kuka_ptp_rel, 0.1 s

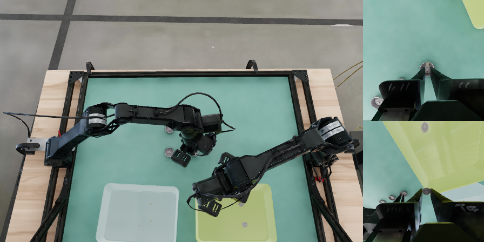R joints 21 111 91 -62 12 -133, -112 -75 106, 14 20 -97, -89 45 -3, 16. L joints 7 135 111 -59 8 38, 32 -21 29, -11 -14 -98, -85 53 2, 10. Camera -300 12 1017, 41 1 -91, 0 -100 -1

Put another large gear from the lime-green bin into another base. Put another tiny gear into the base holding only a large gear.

R: GRIP(11.0)
L: PTP_REL {A1 1.14, A2 -4.99, A3 -7.88, A4 5.41, A5 2.31, A6 0.56}
L: GRIP(50.1)
